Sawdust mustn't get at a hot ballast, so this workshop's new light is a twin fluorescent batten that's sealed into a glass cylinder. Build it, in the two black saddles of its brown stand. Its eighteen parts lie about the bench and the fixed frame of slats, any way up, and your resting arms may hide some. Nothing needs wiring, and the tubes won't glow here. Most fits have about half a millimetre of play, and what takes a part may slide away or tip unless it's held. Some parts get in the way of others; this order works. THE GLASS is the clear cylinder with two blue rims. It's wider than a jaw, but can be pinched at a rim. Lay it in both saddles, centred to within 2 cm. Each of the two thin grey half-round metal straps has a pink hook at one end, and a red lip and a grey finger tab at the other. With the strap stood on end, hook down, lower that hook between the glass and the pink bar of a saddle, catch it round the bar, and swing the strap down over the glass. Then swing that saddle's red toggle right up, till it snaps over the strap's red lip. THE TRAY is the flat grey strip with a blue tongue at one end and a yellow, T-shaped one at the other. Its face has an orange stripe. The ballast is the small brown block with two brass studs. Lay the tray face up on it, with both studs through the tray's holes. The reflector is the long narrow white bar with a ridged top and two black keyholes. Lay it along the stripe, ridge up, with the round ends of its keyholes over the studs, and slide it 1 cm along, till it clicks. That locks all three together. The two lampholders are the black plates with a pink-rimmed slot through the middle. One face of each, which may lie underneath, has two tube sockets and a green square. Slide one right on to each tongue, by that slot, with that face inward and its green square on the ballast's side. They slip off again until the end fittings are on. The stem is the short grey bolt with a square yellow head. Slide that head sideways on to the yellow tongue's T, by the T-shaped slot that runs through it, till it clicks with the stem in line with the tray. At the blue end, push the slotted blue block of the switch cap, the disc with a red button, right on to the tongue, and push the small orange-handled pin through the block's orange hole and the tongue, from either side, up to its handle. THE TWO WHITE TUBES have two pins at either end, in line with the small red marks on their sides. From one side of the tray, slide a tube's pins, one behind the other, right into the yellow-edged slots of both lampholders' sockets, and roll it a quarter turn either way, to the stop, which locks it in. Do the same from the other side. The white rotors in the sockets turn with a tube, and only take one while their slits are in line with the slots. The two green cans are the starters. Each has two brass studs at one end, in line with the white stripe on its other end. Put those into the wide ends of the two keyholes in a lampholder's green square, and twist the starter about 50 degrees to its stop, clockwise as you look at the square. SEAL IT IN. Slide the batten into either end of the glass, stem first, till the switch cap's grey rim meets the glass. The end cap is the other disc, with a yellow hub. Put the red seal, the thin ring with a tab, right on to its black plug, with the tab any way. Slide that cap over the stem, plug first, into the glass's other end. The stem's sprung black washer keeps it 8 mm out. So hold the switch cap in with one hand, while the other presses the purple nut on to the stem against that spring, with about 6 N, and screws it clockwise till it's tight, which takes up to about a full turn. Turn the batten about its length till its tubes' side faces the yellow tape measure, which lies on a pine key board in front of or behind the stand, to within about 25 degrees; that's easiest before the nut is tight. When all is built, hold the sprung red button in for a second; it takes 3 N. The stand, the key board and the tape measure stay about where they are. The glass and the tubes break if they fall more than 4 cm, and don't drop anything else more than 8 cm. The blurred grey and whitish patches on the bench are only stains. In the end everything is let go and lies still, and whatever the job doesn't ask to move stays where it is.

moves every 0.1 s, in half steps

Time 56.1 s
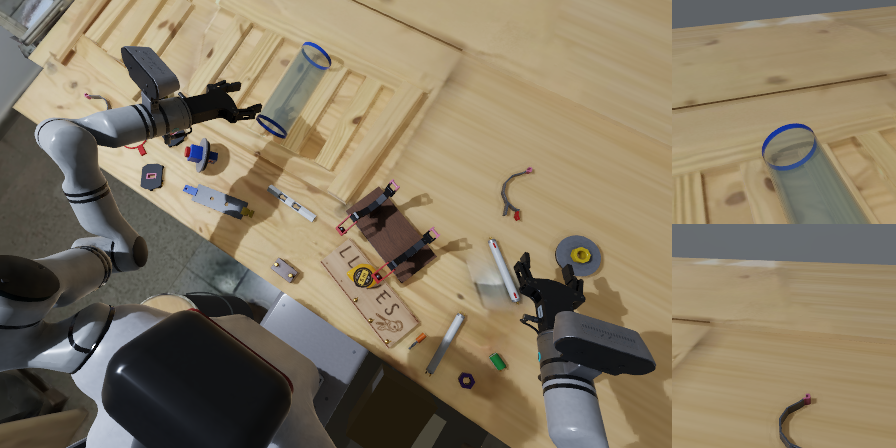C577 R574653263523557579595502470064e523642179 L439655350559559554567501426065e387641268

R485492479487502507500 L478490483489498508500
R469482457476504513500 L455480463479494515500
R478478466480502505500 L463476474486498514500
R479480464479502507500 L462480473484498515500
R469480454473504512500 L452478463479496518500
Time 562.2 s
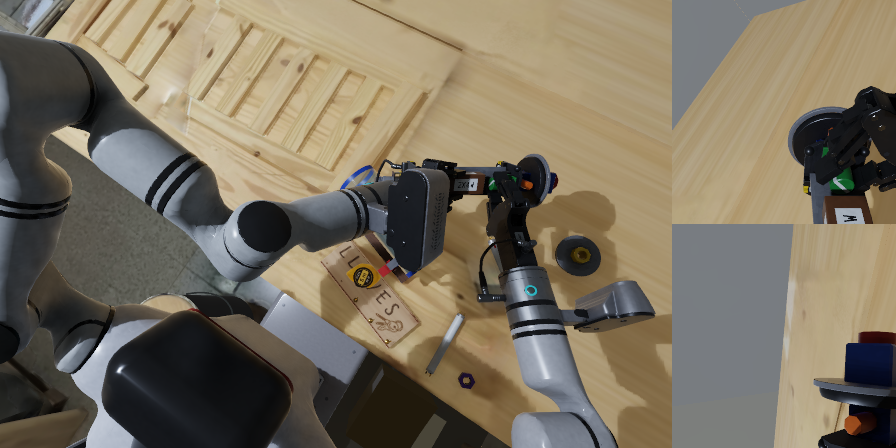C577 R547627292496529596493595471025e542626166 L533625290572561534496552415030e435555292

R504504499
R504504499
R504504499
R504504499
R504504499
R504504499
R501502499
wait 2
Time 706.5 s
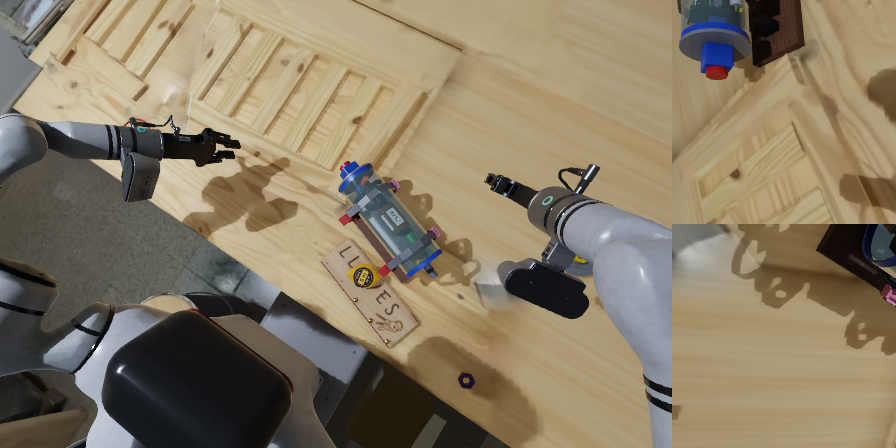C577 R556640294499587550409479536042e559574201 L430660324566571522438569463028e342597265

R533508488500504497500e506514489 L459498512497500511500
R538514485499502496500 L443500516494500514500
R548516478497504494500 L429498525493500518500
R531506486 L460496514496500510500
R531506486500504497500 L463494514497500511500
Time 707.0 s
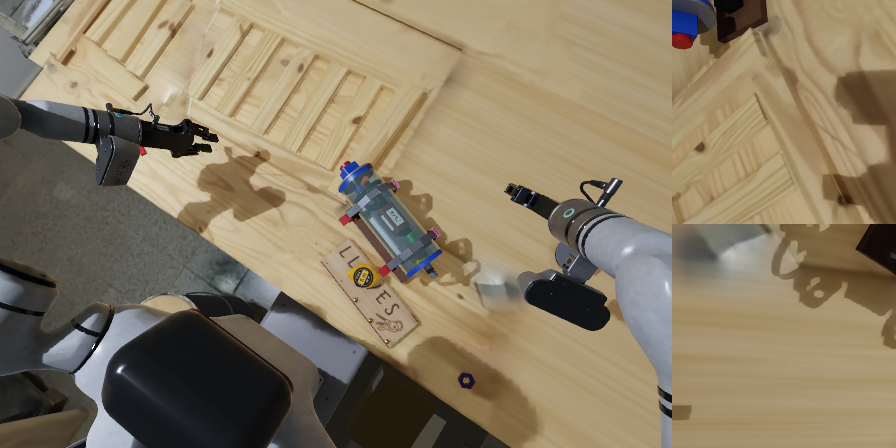C577 R564643290503587549409482538042e560576198 L417661327558580519431560459028e342591268

R540510483500504494500 L443498516494500517500
R550512479499504493500 L432496525496500518500
R533506488 L462496515496500510500e504494513
R531508486500504497500 L462496515496500510500e506496514
R540510483499504496500 L445498518494500514500
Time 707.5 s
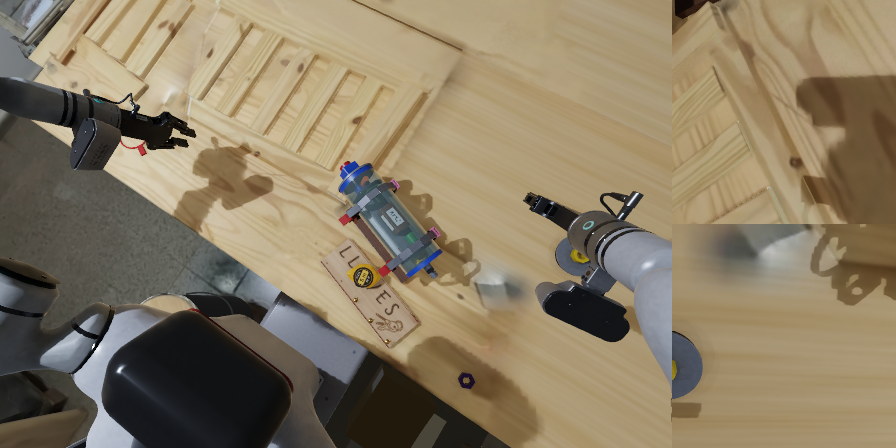C577 R572645287507587548409485539042e560577195 L405661331548586515425550457028e343587271

R551512478497506494500 L432498525496500518500
R531506486 L462496515497500511500
R530508485499502496500 L462496515497500511500
R540510483500502494500 L442498518493500515500
R551512478500506494500 L430496523493500518500
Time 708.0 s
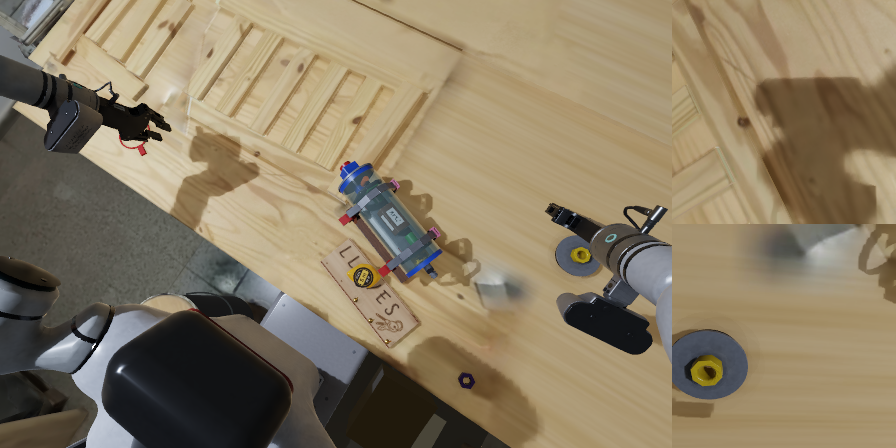C577 R581647283512587547410490542042e561578193 L390661335536593511419536454028e345583276

R531508486 L465494515498500510500
R530506488499502496500e501514496 L465496515498500510500
R540510483499502496500 L443498519496500516500
R547518476499504496500 L432496525494500520500
R526510486 L464494518496500510500e517504526
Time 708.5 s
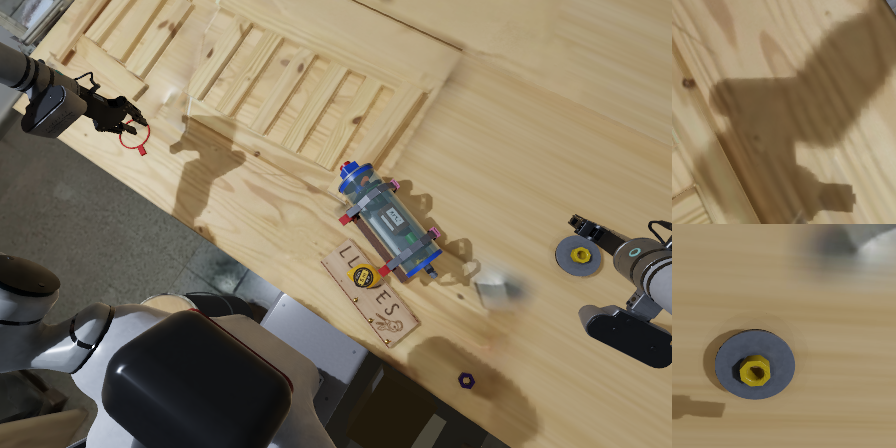C577 R592650278517587546410494544042e561581191 L374661340522597506415522452028e350581283

R526508489500504497500 L464494518496500510500
R538510485499504496500 L446498519494502514500
R544512479497504494500 L442496521496500516500
R527508488 L467496515498500510500
R521508490500502497500 L474498514497500508500
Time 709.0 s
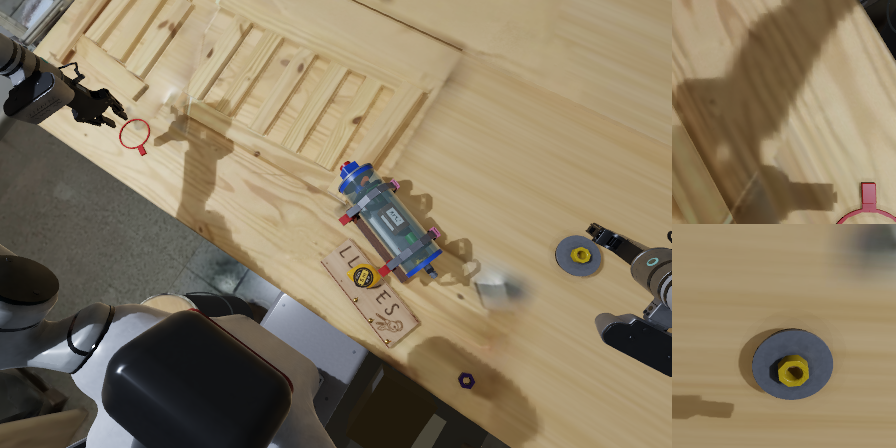C577 R599652275521587545411497546042e561582190 L363661343512599502413512452028e355581289

R523508492 L470498512497500508500
R523508489499502499500 L476498513499500507500
R516506493 L479498510497500506500
R511504494500502497500 L483498508497500506500
R510502496 L491498508
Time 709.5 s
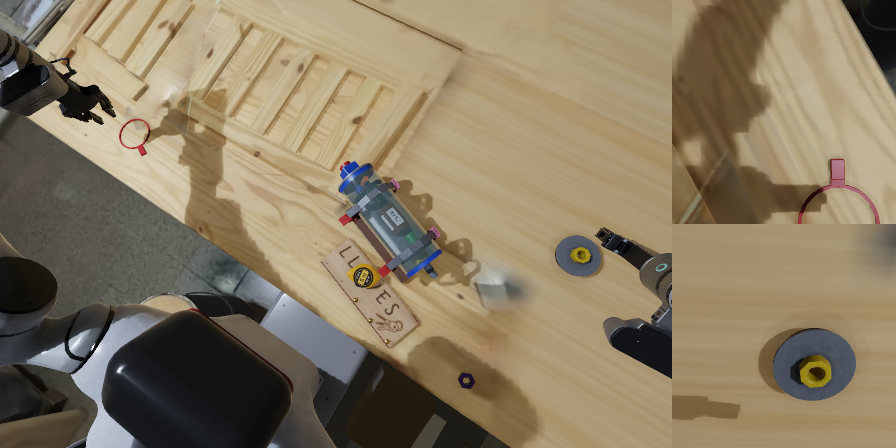C577 R604654273523587544412499547042e561583190 L355661346505600500413504452028e361581295

R510502496 L491498506500500503500
R511502494 L490498504
R510504496 L489498506499500501500
R509504497 L489500506499500504500
R506502497 L499500504
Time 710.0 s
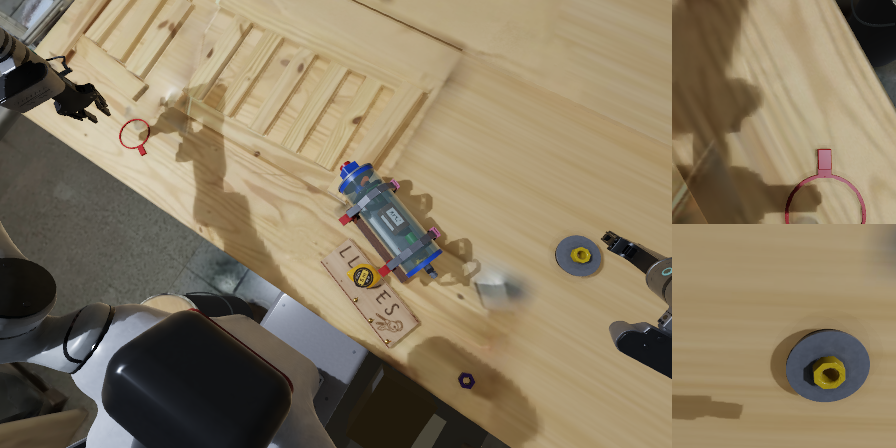C577 R606654272524587544412500548042e561583190 L352661347502600499413501451028e364581297

R501500501
Le507502504
Le508502506
hold
hold
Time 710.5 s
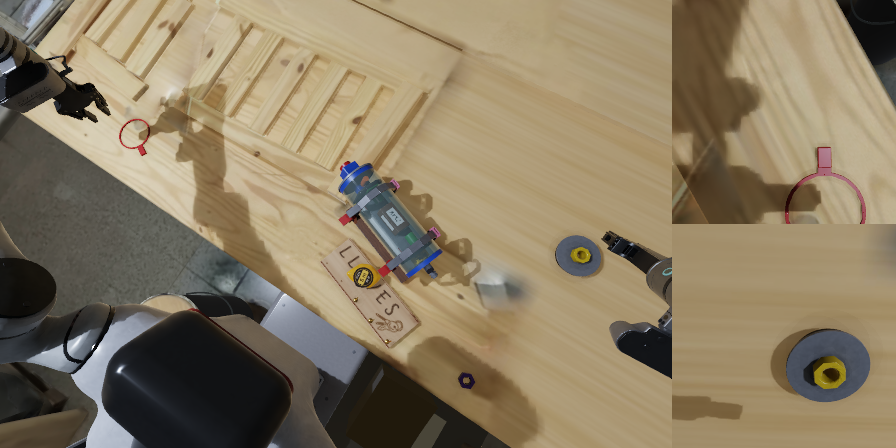C577 R606654272524587544412500548042e561584189 L352661347501600499413501451028e364581297

hold
R497528494500498497500 Le508500506
R493558487501496499500 Le508500506
R493550484 Le508498506
R494548486499496501500 Le508498506
R493558490501494499500 Le508498506
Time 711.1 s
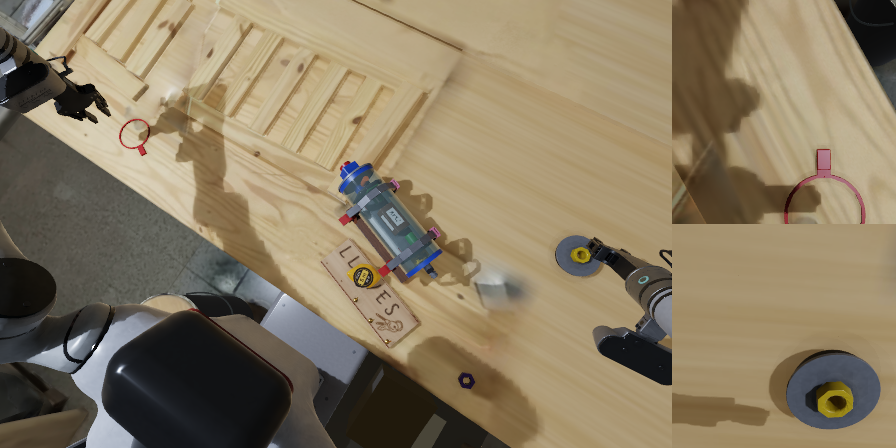C577 R605665270523586546410500544042e561589187 L352661347501600498413500452028e364581297

R494548486 L501498504e508498506
R494542489499496501500 L501498504e508498506
R497540494 L503498503
R493544490500498500500
R497536497
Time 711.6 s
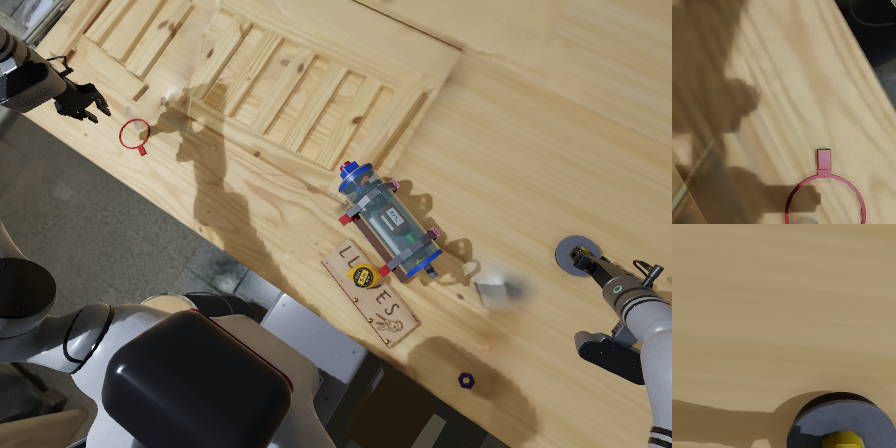C577 R604676268522586547409501542042e561595185 L352661347501600498413500452028e364581297

R500530500
R500524503
R500516503
R501512504
R503512506
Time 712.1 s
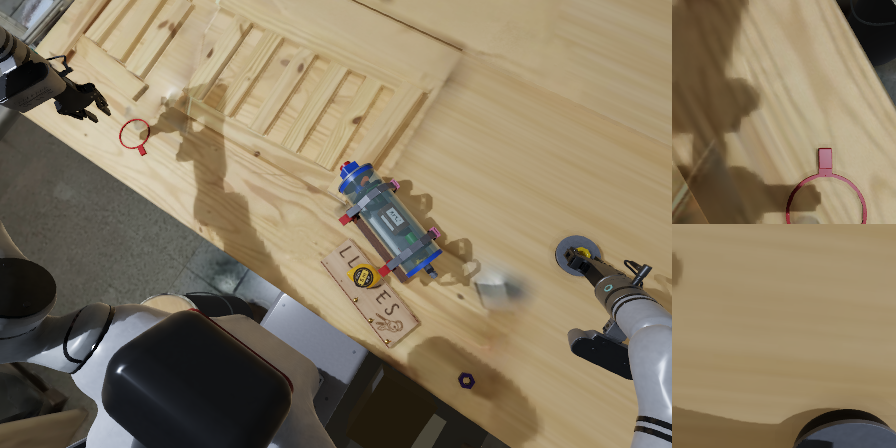C577 R605680269522586546409501542042e560598186 L352661347501600499413501452028e364581297

R503514506
R501514504
R500512506
R499508504499498501460
R499502501500498500460
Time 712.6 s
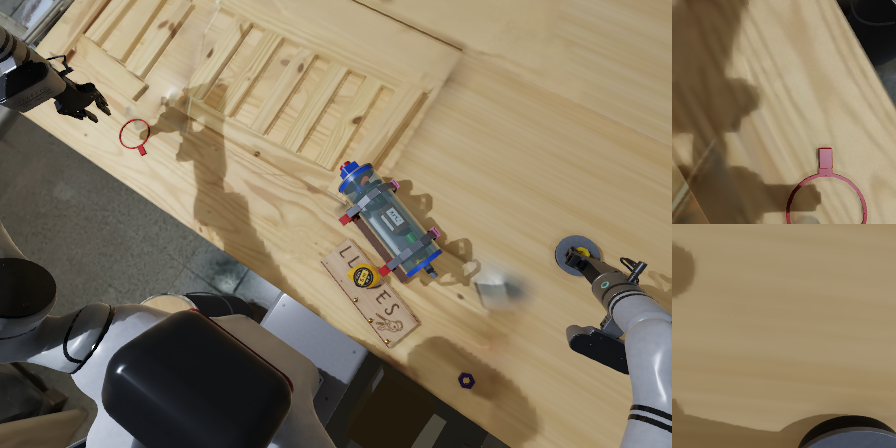C577 R605683270521586546409501541029e559600189 L352661347501600499413501452028e364581297

R499500501501500501471
R501500499500500500471
R501500499500502500471
hold
hold
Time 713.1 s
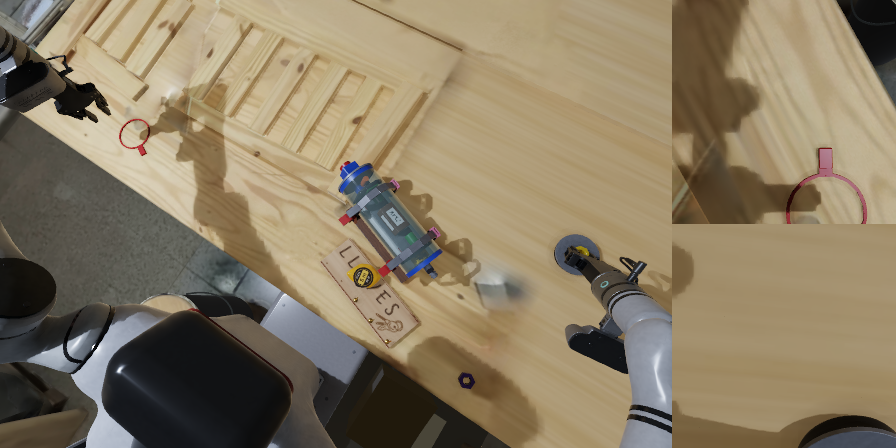C577 R605683270521586547409500541029e559600189 L352661347501600499413501452028e364581297

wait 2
R501494499 L500504497500516500500
R501488499 L503506494500532500500
R501484499 L503508492500536500500
R501482499 L503508492500536500500
R501482501 L500508492500536500500
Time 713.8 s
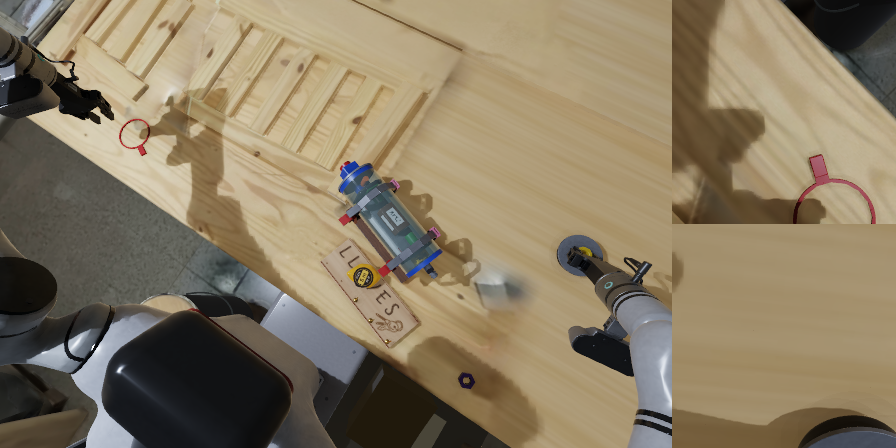C577 R605680270521586546409501541029e560598188 L353662346501600499402501480028e361582295

R501482501 L500508492500536500500
R500482503 L500508494500536500500
R501482501 L500508497500536500500
R500488503 L501508499500536500500
R500494503 L501510499499536499500
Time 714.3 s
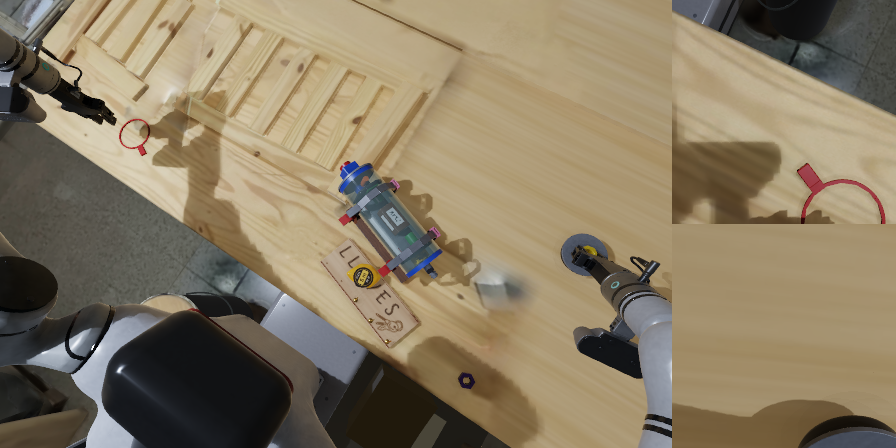C577 R605677270522586546409500541029e560596188 L354664345501600499401501512028e360583294

L500510497499536499500
L501510496500536500500
L501510496500536500500
L501508496500536500500
L503510494501536499500
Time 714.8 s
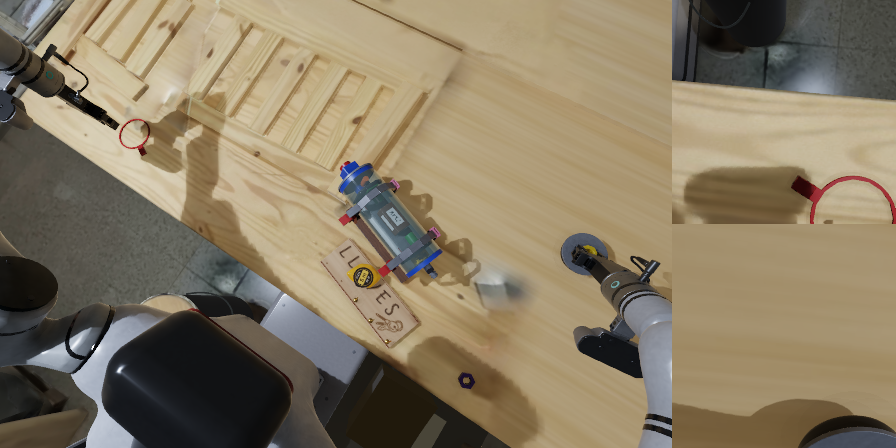C577 R605677270521586546409500541029e560596188 L354666344501600499413502549028e359584294

L503510494501536499500
L499508493500536500500
L501508496500536500500
L503508494500536500500
L503510494499538499500
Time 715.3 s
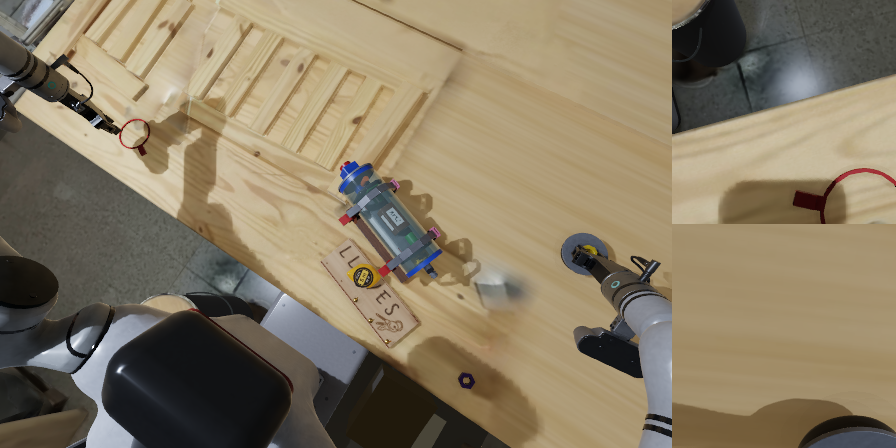C577 R605677270522586547409500541029e560596188 L355668343501600499435502576028e357584292

L503510494499536499500
L503510494500534500500
L503510494500538500500
L501510493500536500500
L503510494500536500500
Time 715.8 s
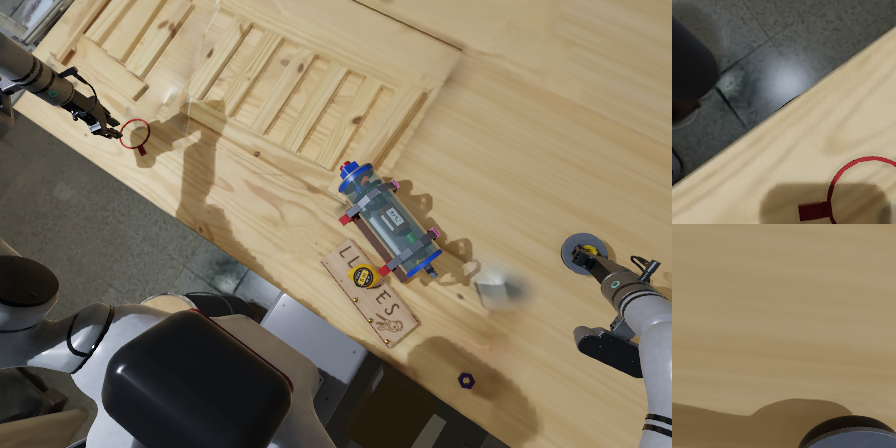C577 R605677270522586547409500541029e560596188 L355670342501600499462501593028e356585291

L503510494500536500500e494516494
L503508494500536500500e494516494
L500512489499536499500
L500510492500536500500
L501510493500536500500
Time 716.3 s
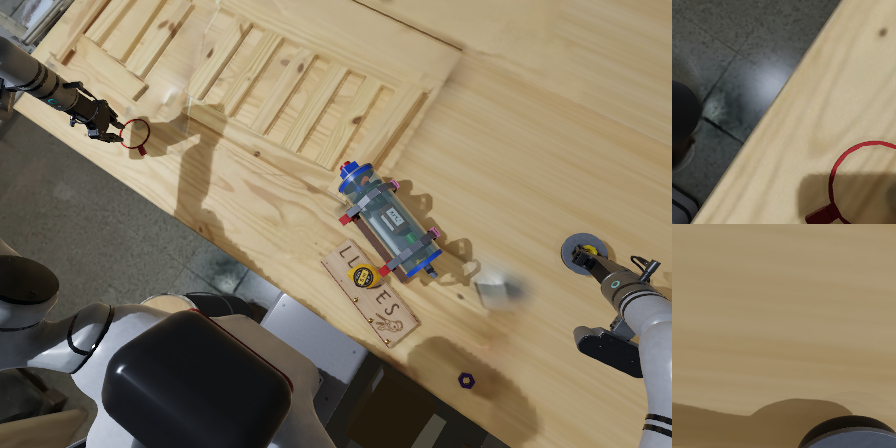C577 R605677270521586547409500541029e560596188 L356671341501600499497501600028e355588289

L503510494500538500500
L503510494500536500500
L503510494500536500500
L503510494499536499500
L503510494499536499500
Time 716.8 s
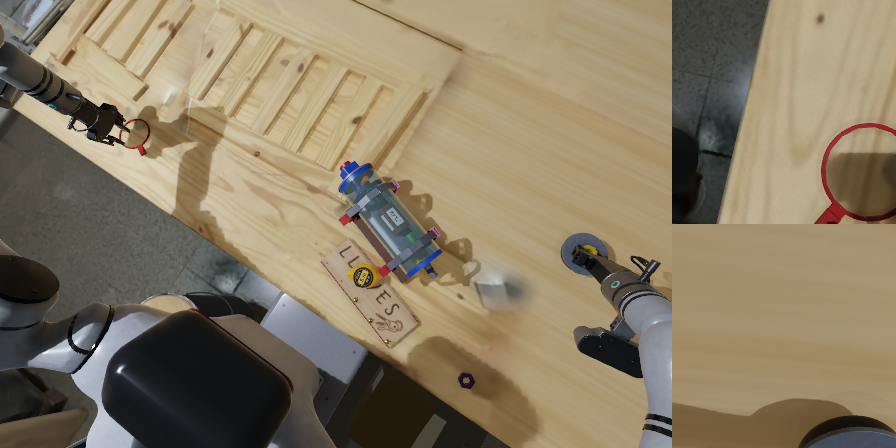C577 R605677270521586547409500541029e560596188 L357674340501600499536500593028e354588288

L503510494500536500500
L503510494500536500500
L501510493500536500500
L501510493500536500500
L503510492500536500500
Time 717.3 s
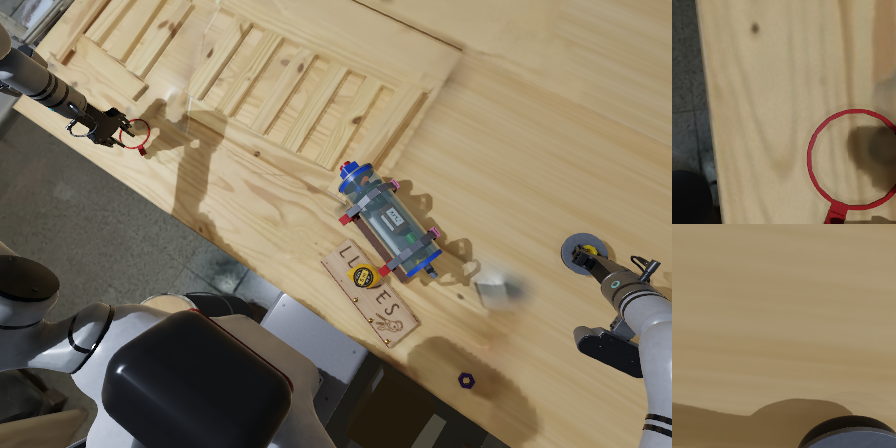C577 R605677270521586547409500541029e560596188 L357675339501600500563500577028e353589287

L504510493500536500500
L503510494499536499500
L503510494499536499500
L503510494500536500500
L501506496500520500500
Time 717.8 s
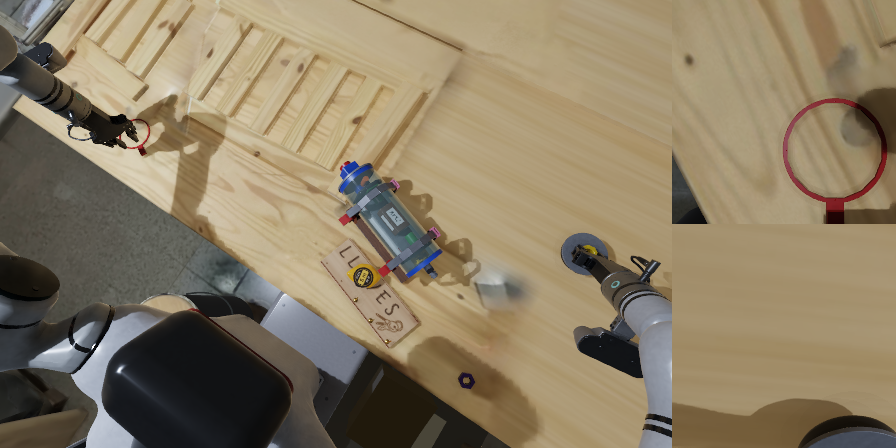C577 R605677270521586547409500541029e560596188 L358677338501600500586499550028e353590287

L499504496
L499502496
hold
hold
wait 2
L500520500
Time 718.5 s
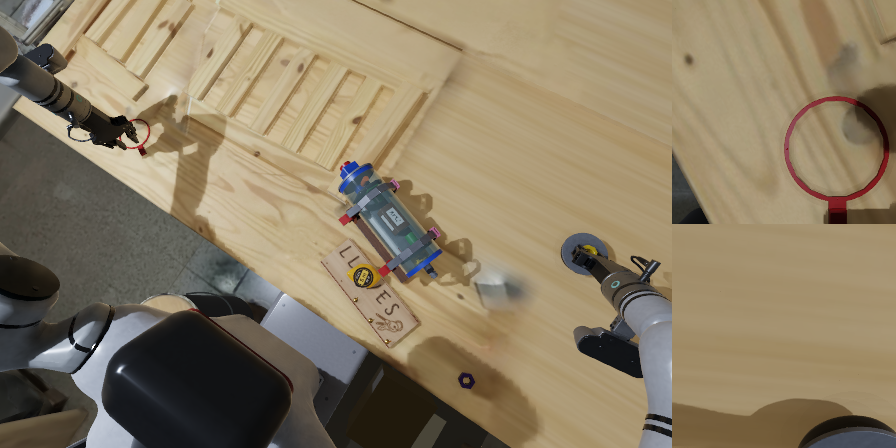C577 R605677270521586547409500541029e560596188 L358678338501600499587499549028e352590286

L500536500499498499500
L499536499
L500528500
L500522500
L499520499
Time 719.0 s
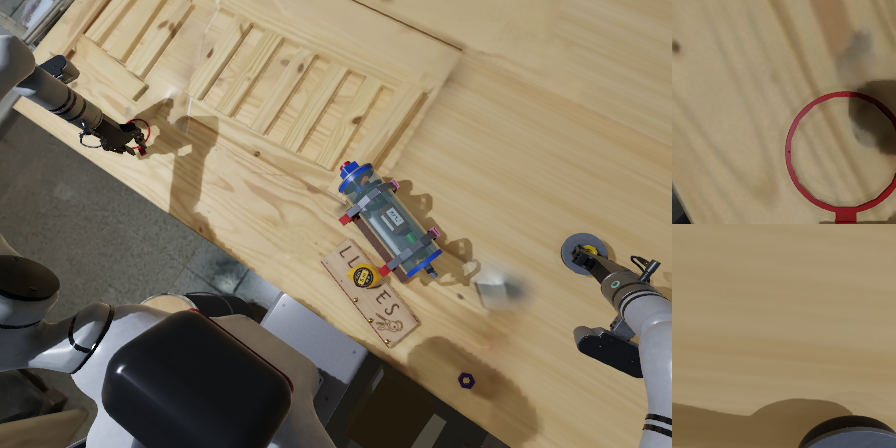C577 R605677270521586547409500541029e560596188 L358685337502600499587499550028e354595287

L499514501
L499512501
L499512501
L499514499
L499514499
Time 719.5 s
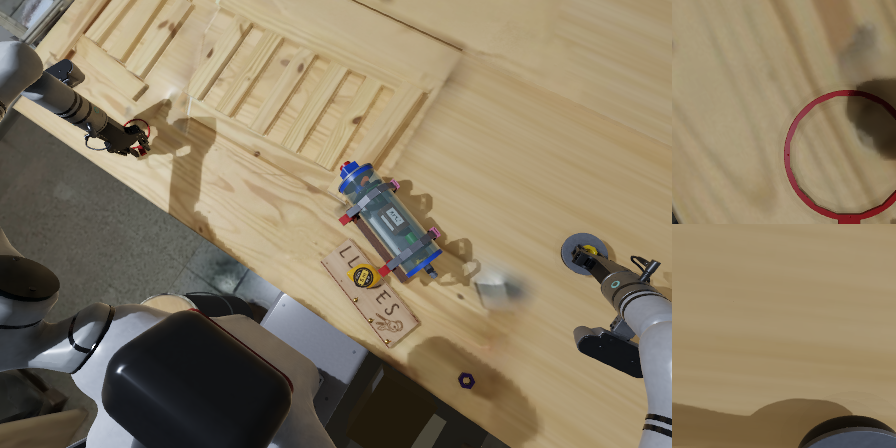C577 R605677270521586547409500541029e560596188 L358688337502600499587499550028e354596287

L497510500
L497504500
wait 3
L499502501
L499504501
L499506501
